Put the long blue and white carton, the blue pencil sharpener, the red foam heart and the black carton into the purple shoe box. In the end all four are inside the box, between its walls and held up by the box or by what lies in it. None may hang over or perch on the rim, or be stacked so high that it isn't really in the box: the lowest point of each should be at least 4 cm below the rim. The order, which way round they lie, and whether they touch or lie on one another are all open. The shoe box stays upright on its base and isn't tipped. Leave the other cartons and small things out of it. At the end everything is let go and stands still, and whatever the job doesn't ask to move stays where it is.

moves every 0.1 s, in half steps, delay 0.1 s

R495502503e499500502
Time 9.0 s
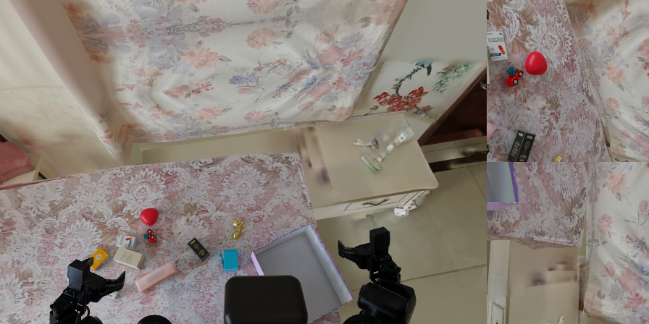C562 R589782337477561576597504525107e580773227 L398778313530558576593500464107e433765209

R481504509499496504500e497504510
R455508519500488508500e497506520
R433510531500484508500e494510529
R411514537499480512500e493512542
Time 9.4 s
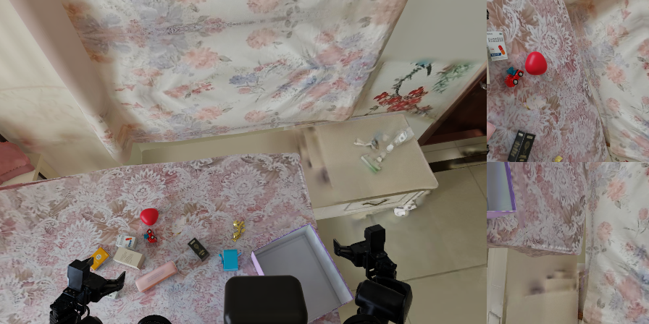C562 R583783340472560575595507530107e579773229 L398778313530558576593500464107e433765209

R389512542498474514500e490512551
R370510541497468512500e490512557
R354506538497464512500e488510565
R341504533497460510500e487508569
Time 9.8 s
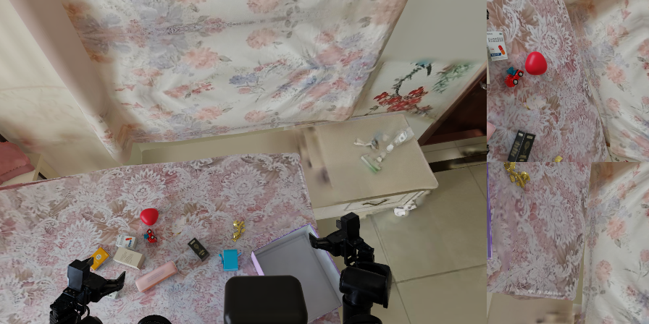C562 R560786347453559566587516547107e577776239 L398778313530558576593500464107e433765209

R331504524496458505500e486506573
R326502512497454503500e485502577
R326502497496450499500e482498578
R334508483498450491500e482494578
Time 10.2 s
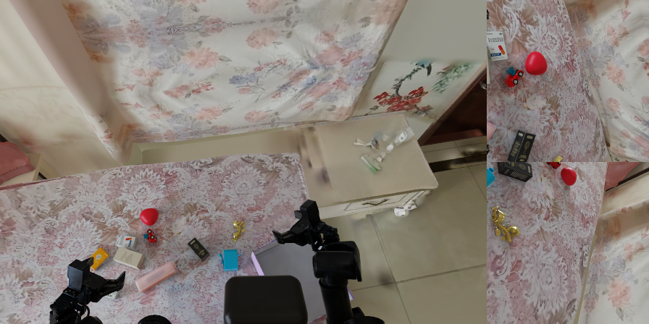C562 R526788350433559546568521571107e574776253 L398778313530558576593500464107e433765209

R342512471499450487500e484490579
R358520456499450483500e485486577
R379530450500452477500e485482575
R399540447502454471500e486478573
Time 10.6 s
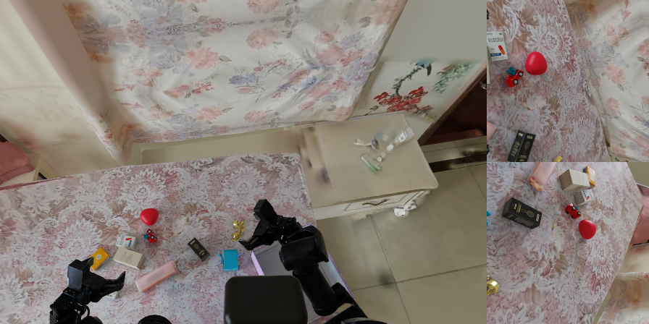C562 R499791344427565523545519588107e571775266 L398778313530558576593500464107e433765209

R423548448502458469500e489476570
R446554450505460466500e491474564
R469560456506464464500e492474558
R489560466508468465500e493474554
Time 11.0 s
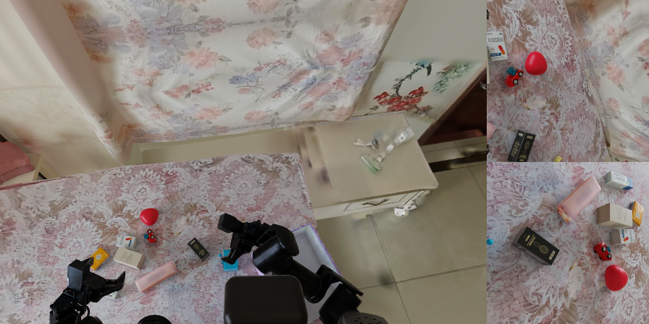C562 R481802331441581501516510598107e569770280 L398778313530558576593500464107e433765209

R505558474508472465500e495474548
R517556484508476465500e495474542
R524550494509482469500e496476536
R525540499509484475500e498480531
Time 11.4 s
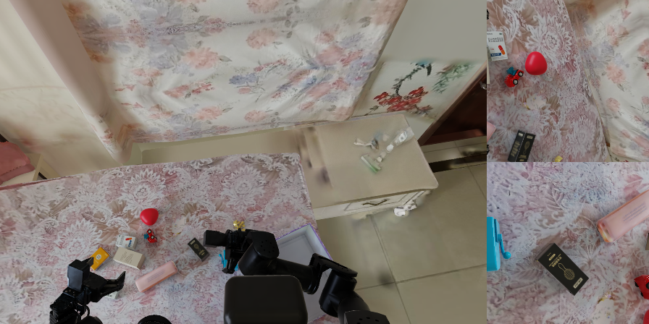C562 R483814326462592496500504600107e568765289 L398778313530558576593500464107e433765209

R526532503508488479500e499482525
R524524505505492483500e499486518
R515512504503496488500e499492512
R505504504e499496504
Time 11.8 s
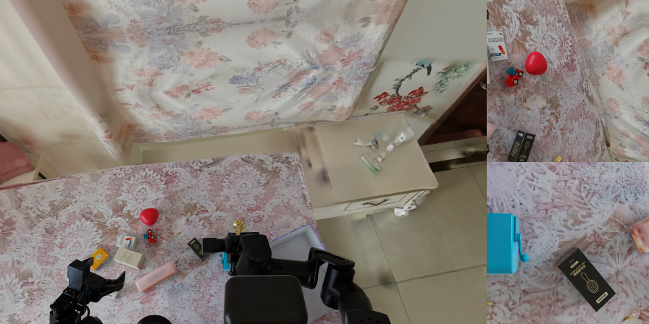C562 R487820326474597497493501600107e567762293 L398778313530558576593500464107e433765209

hold
hold
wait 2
R494528498
R492554500
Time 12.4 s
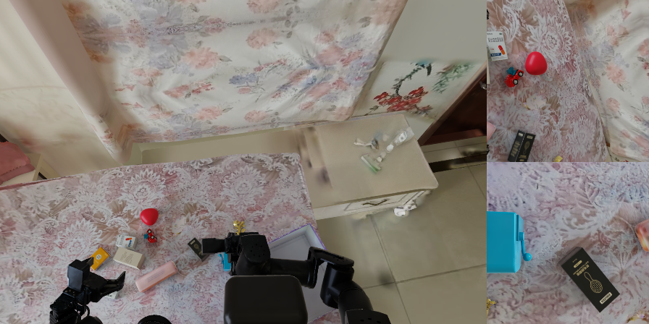C562 R487821326476597499492499600107e567762293 L398778313530558576593500464107e433765209

R494550492498500501500
R496540493
R495536496
R495536495
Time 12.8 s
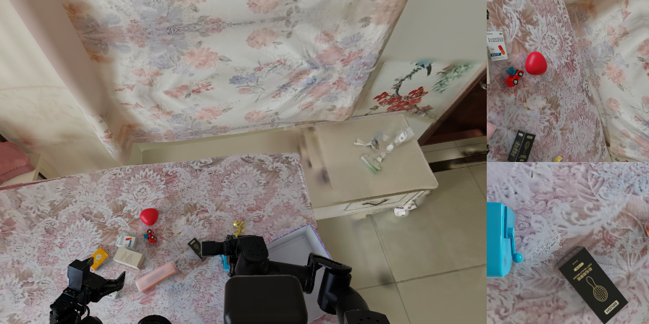C562 R486830327476597499491499600107e565765290 L398778313530558576593500464107e433765209

R495528495
R495522495
R497516497
R497510497498498499460
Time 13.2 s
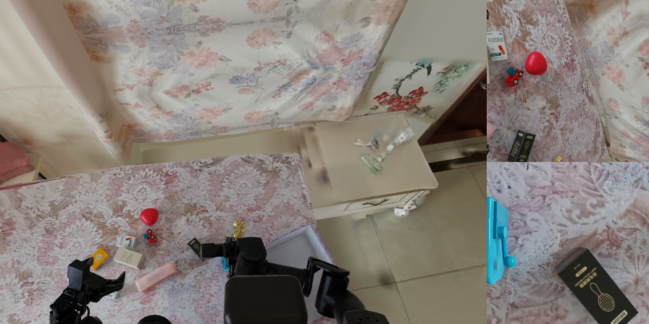C562 R485836326476597498491499600107e564766288 L398778313530558576593500464107e433765209

R499508498500498500460
R498504499500500500461
R499504498500500500481
R501502498498500499486
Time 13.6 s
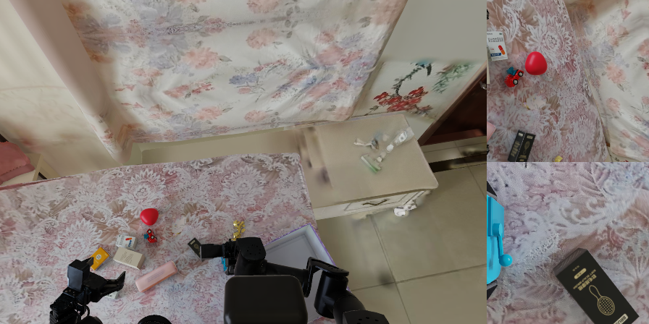C562 R485837326476597498491499600074e563766288 L398778313530558576593500464107e433765209

R501502498498500499486e506494510
R501492498500500500486e506492514
R502482499
R502486501
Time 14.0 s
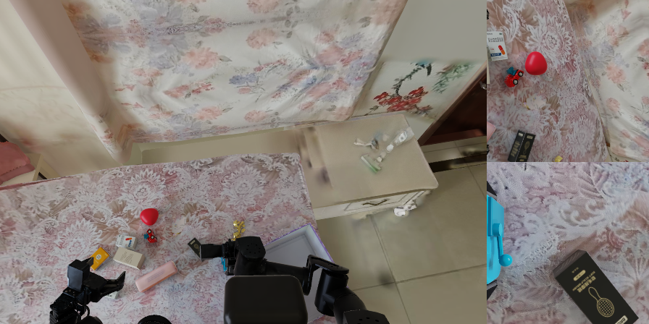C562 R485836326476597498491500600074e563765289 L398778313530558576593500464107e433765209

R499494502
hold
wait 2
R502490501499500502490e506500500
R505462504498500506490e514498502
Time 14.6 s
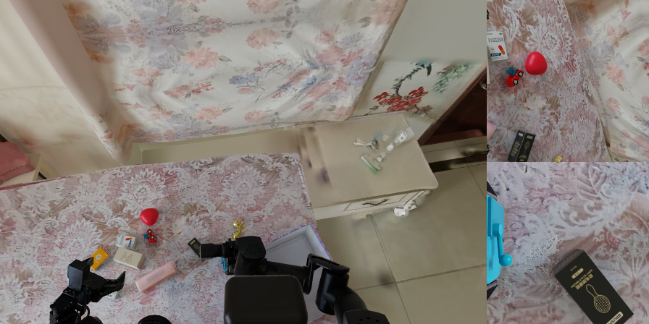C562 R485834326476597498490500600074e564765290 L398778313530558576593500464107e433765209

R509426511497500510490e526496505
R515396513499502512490e533492507
R520376512500502515490e539490509
R523370506501500517490e541488509
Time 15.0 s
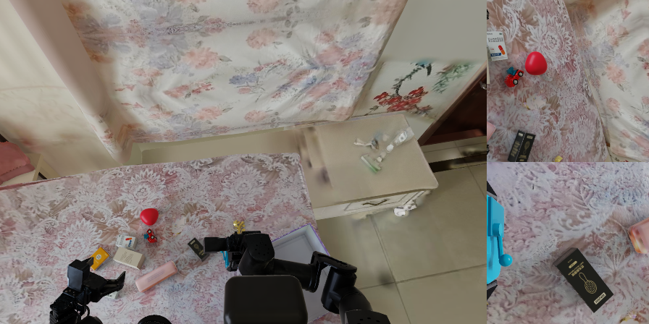C562 R487818326470595495490502600074e569764291 L398778313530558576593500464107e433765209

R526380503503500518490e542488507
R525402501504502514490e534490505
R516438500502502509490e520494503
R506474500e508498502
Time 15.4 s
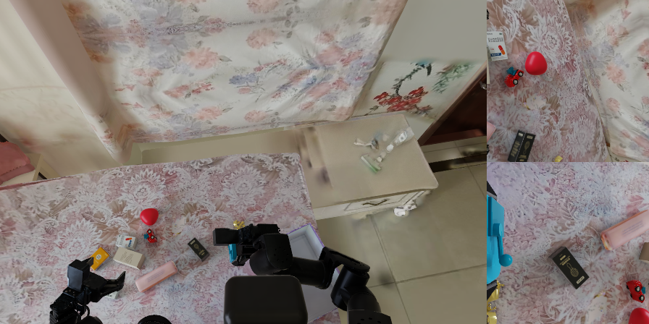C562 R492796326461592496491500600074e576762292 L398778313530558576593500464107e433765209

R504494501
hold
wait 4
R509502498e508502494
R535506495499500504490e532510474
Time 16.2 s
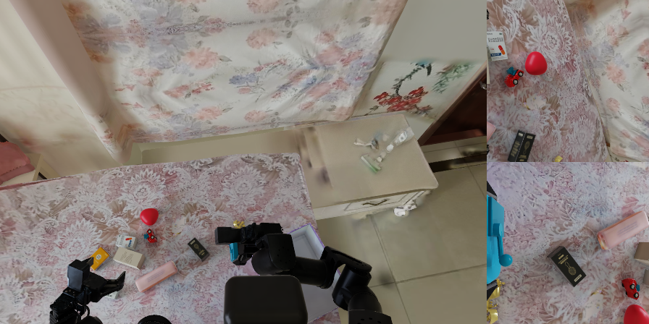C562 R493794326459591497491499600074e578762291 L398778313530558576593500464107e433765209

R569512490496500505490e563518447
R605518481496502505490e589518419
R633518470499502502490e607510399
R651514459503498497490e619492386
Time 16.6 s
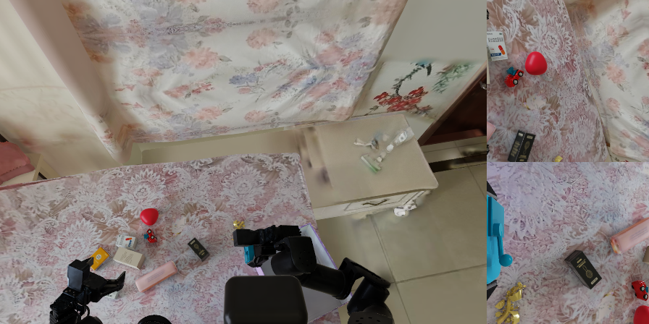C562 R508796324456590497490499600074e591764280 L398778313530558576593500464107e433765209

R656506448505492489490e618472383
R648494439509486484490e611452392
R628484436509480482490e599438407
R600478439507478481490e580434429
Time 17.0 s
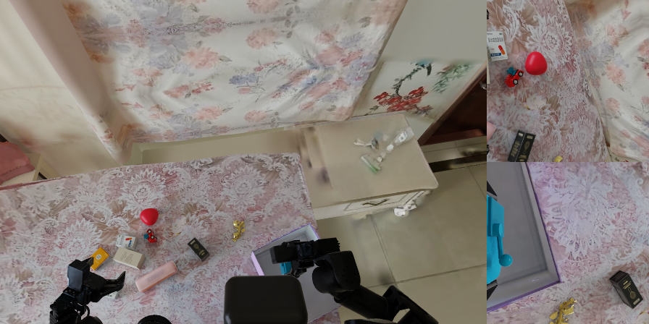C562 R537794315463593499482493598074e613758260 L398778313530558576593500464107e433765209

R570480449507480483490e557444452
R539488465503486488490e533462472
R515496483499494496490e513484489
R503500497
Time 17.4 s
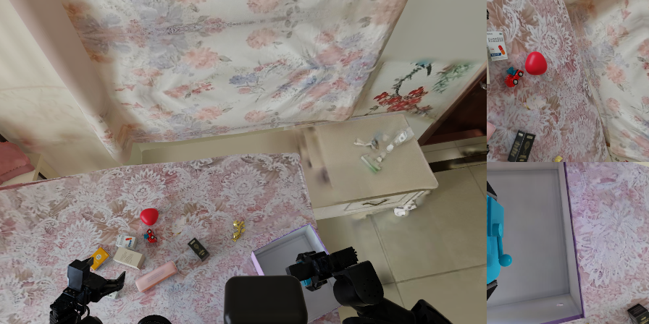C562 R549791307472596500469492595074e624749251 L398778313530558576593500464107e433765209

hold
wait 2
R504512501e501500498
R512544508499498496490e500500492
R526582511498496491490e497502487
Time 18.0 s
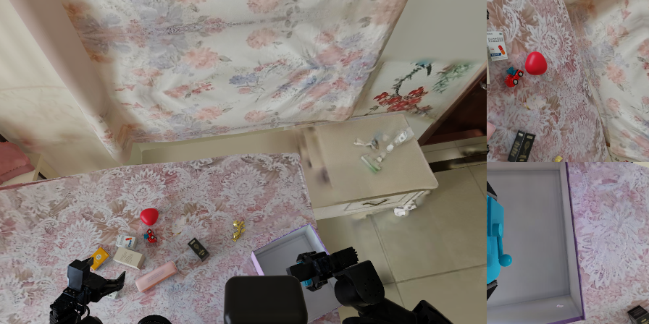C562 R550793307473596500468491595074e624748250 L398778313530558576593500464107e433765209

R536614506496494493490e498502479
R544634491491494493490e499502475
R551640475489494495490e497502474
R546626461488494497490e498502477
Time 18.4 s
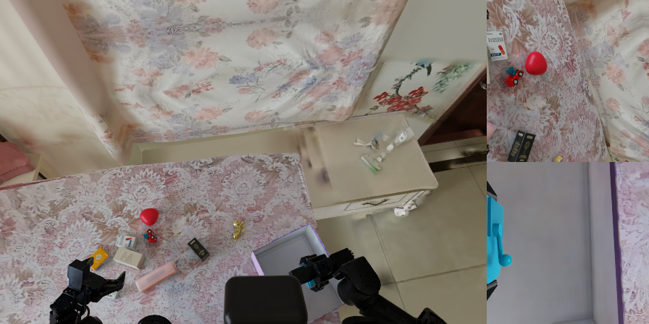C562 R557815309477597497463494593074e624749246 L398778313530558576593500464107e433765209

R539602457490496499490e497502481
R523564469492498500490e497502487
R511526484e497502495
R501506496
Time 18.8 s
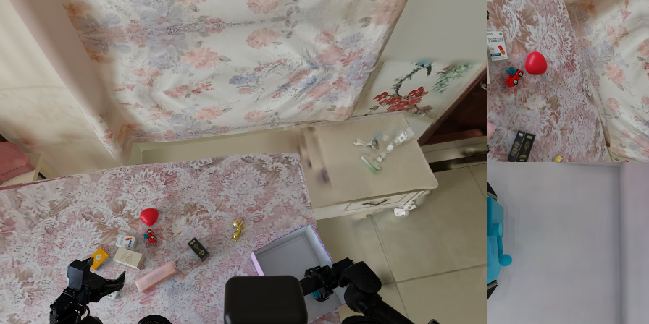C562 R564832303478597491461500592074e623749243 L398778313530558576593500464107e433765209

R498500499
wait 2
R498506499
R498510499
R498512499
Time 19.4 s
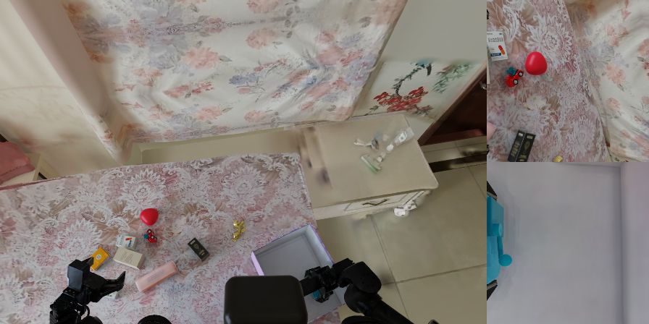C562 R564833302478597490461500592074e623749243 L398778313530558576593500464107e433765209

R498510501
R498508501
R498504501501500502521
R499500502501500502521
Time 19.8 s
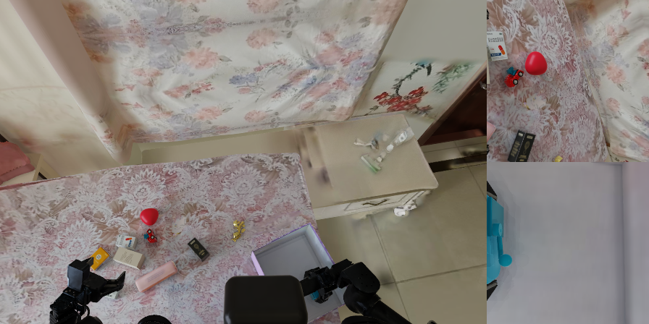C562 R563835302478597490461500592075e622750243 L398778313530558576593500464107e433765209

R502496501500500500517
R500494500500500500505
R500496500
hold
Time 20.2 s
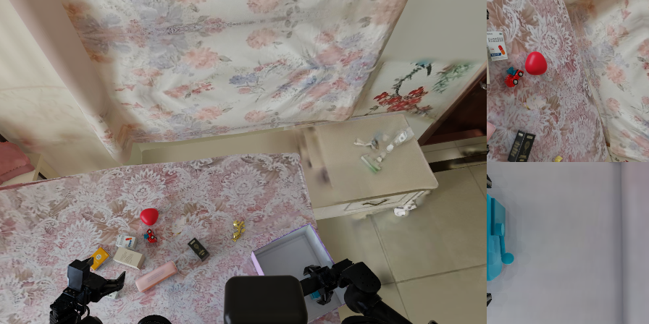C562 R563834302477597491461499592094e623750243 L398778313530558576593500464107e433765209

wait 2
R493488502502504501500e498502493
R481452509506510502500e492506477
R471410515511518505500e485510456
R473380515514528508500e479510440
